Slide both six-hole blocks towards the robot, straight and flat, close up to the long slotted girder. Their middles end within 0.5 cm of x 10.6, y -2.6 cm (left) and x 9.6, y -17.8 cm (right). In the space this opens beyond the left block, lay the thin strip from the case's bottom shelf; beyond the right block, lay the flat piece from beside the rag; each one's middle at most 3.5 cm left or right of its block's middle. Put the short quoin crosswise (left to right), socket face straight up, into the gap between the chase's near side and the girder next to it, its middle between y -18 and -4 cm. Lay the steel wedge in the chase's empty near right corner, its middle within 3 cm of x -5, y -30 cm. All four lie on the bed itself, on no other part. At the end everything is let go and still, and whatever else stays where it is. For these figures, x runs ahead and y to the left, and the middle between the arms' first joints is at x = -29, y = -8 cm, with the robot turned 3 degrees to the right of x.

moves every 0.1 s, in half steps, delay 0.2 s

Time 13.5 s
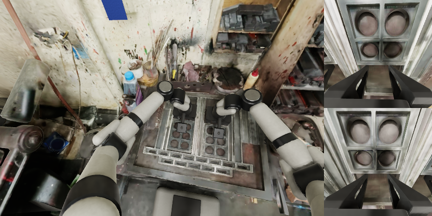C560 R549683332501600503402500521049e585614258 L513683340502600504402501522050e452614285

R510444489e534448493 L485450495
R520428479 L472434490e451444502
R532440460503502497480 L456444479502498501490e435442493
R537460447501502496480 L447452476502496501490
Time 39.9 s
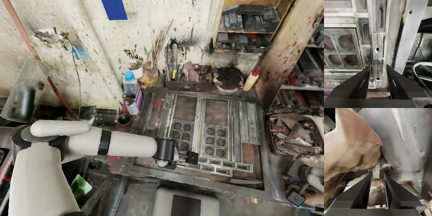C560 R618689274515597517424500565032e607568218 L493678289500600499480499402039e432575276

R500500500499500502482 L500500500500500500476
R500500500500500500486 L500500500500500500481
R501498503500500500486 L500500500500500500481
R499498502500500500486 L500500500500500500481
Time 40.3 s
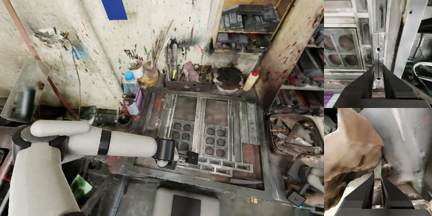C560 R618689273515597517424500565015e607568218 L493678289500600500480500402020e432575276

R501498504500502500490 L500496500
R502496507500504500490 L500492500
R506496513500518500490 L503484497
R508496520500528500490 L507476498
R509494524503528499490 L518474489
R506498515500522500490 L526476486
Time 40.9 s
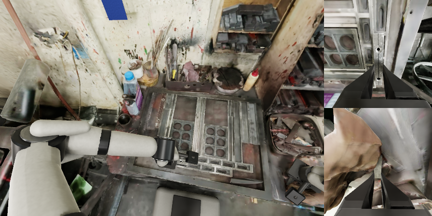C560 R619688275516598515431500573015e607568218 L494676289500600500480500402020e433575277

R501494509500512500490 L540482482
R499488508 L553488476
R498464506 L555494468
R494444506 L554496465
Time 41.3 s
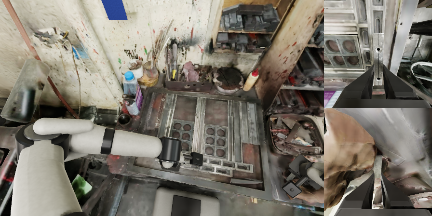C560 R620688276517598513439500579015e607567217 L499673286499600500481500402020e435578279

R492428512501498498490 L553496469
R485426512500494500490 L552496471
R484454509 L534496482e529510514
R477468520501486498490e500494487 L525502487e528498511
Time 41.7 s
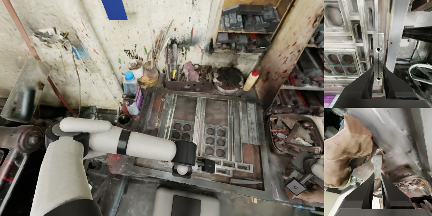C560 R617676278517598514437500577015e606563213 L508674279499600499481499402020e441586283

R458474530501476498490e503500499 L520504496
R440478541500466500490 L520506496
R440488541500464500490 L513508494
R455488540502474501490 L507504498e513488504
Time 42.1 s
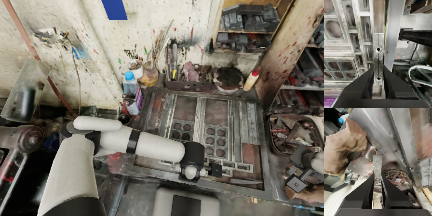C560 R612671281516598515429500570015e606561211 L512675277500600499480499402020e445588285

R452486541502474501490 L503500503e511478504
R445486545502468501490 L503498505
R455488540502474501490 L504496506
R451488545504476501490 L503498503
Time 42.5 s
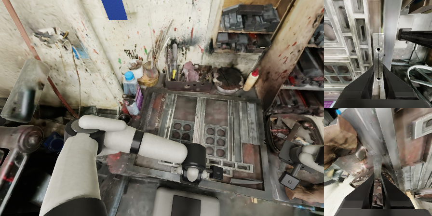C560 R602670288512598517415501552015e606562216 L513676276499600498480498402020e447588285

R447488545503472499490e502516530 L503496503
R457488540503476499490e502516524 L505496504e508480503
R456496542502482501490 L505496504e510478501
R455510540497486501490 L504494506
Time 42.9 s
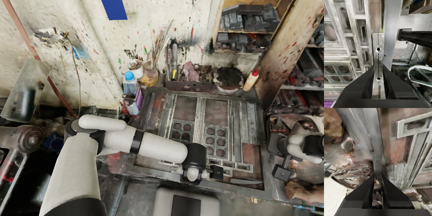C560 R594667296509597521408500539015e605563221 L513676276499600498480498402020e447588285

R455504552500488500490 L503496503
R448502561500490500490
R452504560500494500490 L501498504
R451506564500494500490
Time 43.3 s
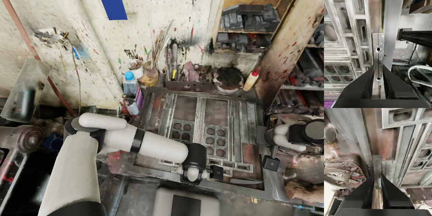C560 R585668306507597521405500530016e604567230 L513676276499600499480499402020e448586285

R464506538e495528534
R463506540e493532533 Le508484501
R461510546498496499490 Le508484501
R454510561
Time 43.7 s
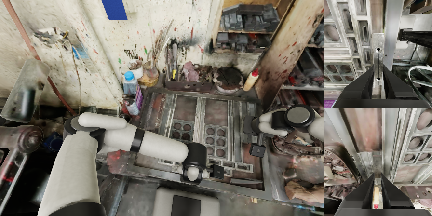C560 R579668316507597522404500528016e602572240 L513676276500600499480499402020e449585285

R456504542501494503490
R461504542
R463508549499496502490
R452506566500494500490
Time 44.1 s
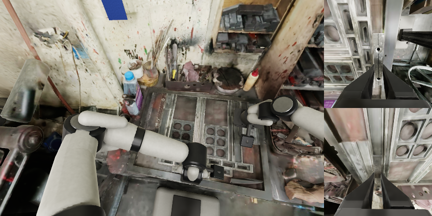C560 R572670325506598521403500526015e598577248 L513676276500600499480499402020e449583286

R456502544500494500490
R459506541e476534534
R464512549500496500490e468542538
R462516557
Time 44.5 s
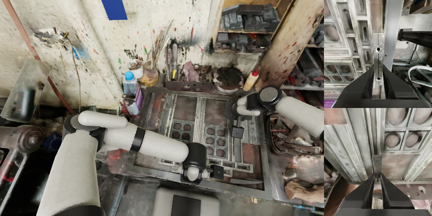C560 R565671335505598521403500524016e592583256 L513676276500600499480499402020e449583286

R455514533
R462510531
R474512533
R480516533 Le506490500
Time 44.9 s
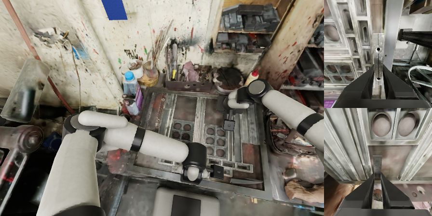C560 R559674344505598522402500522016e585588262 L513676276500600499480499402020e450583286

R475514525 Le506490500
R470508521
R477504518
R486502510
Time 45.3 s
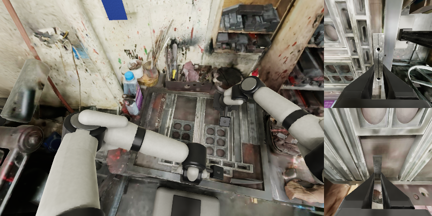C560 R557677349506598521403501523016e580591266 L513676276499600499480499402020e450582286

R489504509
R489506513
R487506515
R481506513
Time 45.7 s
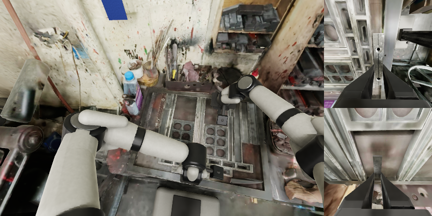C560 R557678351506597521403501523016e577592268 L513676276499600499480499402020e450582286

R482504509
R488502504
R493500502
R497498503
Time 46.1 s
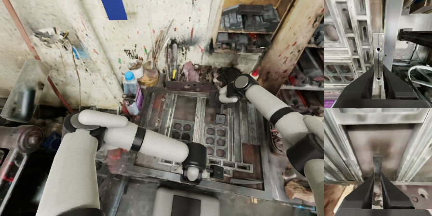C560 R555679352506598521403501522016e574593270 L513676276499600499480499402020e450582286

R495498503
R495498503
R496500501
hold
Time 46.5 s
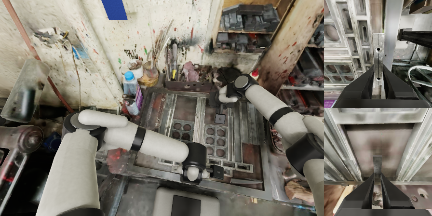C560 R555679352506598521403501522015e574593270 L513676276500600499480499402020e450582286

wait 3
R502502501 L500504500
R500506500 L501508498
R499512502 L501512498
R499516502 L501514498
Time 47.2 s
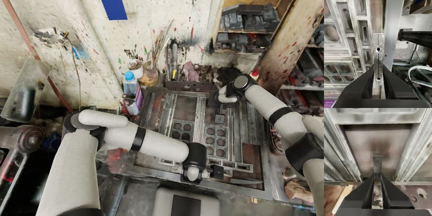C560 R554679352505598522402500522015e573594270 L513676277500600500480500402020e450582286

R500512500 L499510497
R498510499 L500510500
R499510502 L500512500
R499510502 L502510501
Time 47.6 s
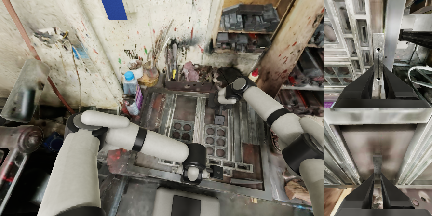C560 R554682352505598521402500522015e573595270 L513678276500600499480499402020e451583286

R498510499 L500510500
R500508500 L500510500
R499504502 L498508499
L499504497
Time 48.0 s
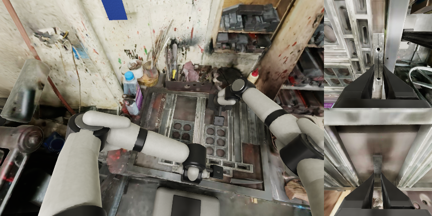C560 R554684352505598521402500522015e572596270 L513680277500600500480500402020e451584286

L501502496
L501502496
hold
hold
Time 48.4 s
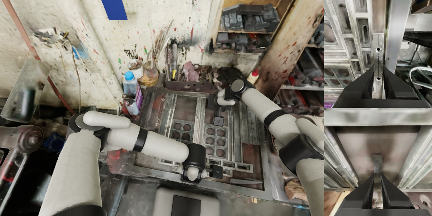C560 R554684352505598521402500522015e572596270 L513680277500600500480500402020e451584286

hold
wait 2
R502500501500498500514 L500500500500502500514
R502500501500498500514 L500500500500502500508
R499500497500498500512 L499500497500500500507
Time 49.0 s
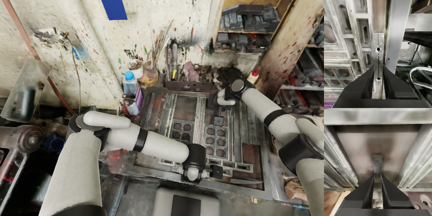C560 R554684353505597522402500522016e572596270 L513680277500600500480500402020e451584286

hold
hold
R503504497
R503504499
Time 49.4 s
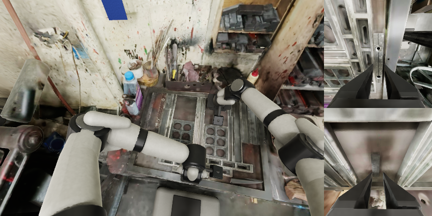C560 R553683353504597522402500521027e571596271 L513680277500600500480500402028e451584286

R503494499 L500494500
R501482498503500499500 L500490500
R502458501507500498500 L500476500
R516436510514502496500 L500462500
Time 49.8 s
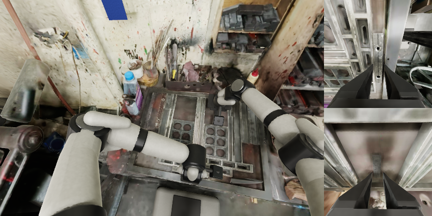C560 R552683352504598521402499520027e573595269 L513680277500600500480500402028e451584286

R533424515521502494500 L501458504
R537424515523500493500 L500464506
R537436510519500494500 L499470504
R538436513521500494500e547482467 L501478504
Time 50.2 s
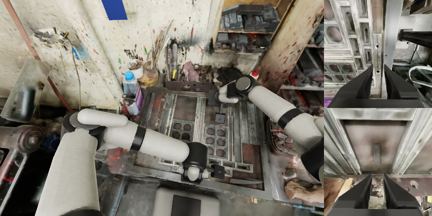C560 R554670354505594533402499519027e582590265 L514673277500600500479500402028e450580285

R537434515525500496500e548486463 L499484504
R542434518527502494500 L499488502
R548438514525502494500 L499490502
R542432514525498494500 L502492501
